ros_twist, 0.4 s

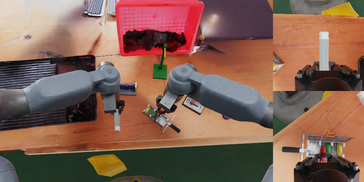R 436 -136 62, -4 13 -99, 62 78 7, 15. L 443 72 47, -9 -4 -100, -5 100 -3, 25. Camera 155 0 901, 43 -3 -90, -5 -100 1

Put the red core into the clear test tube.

right_twist: {linear: {x: 0.041, y: 0.062, z: 0.096}, angular: {x: -0.01, y: -0.56, z: 0.10}}
right_gripper: {position: 0.000}
left_twist: {linear: {x: -0.012, y: -0.018, z: 0.009}, angular: {x: -0.09, y: 0.18, z: 0.52}}
left_gripper: {position: 0.000}
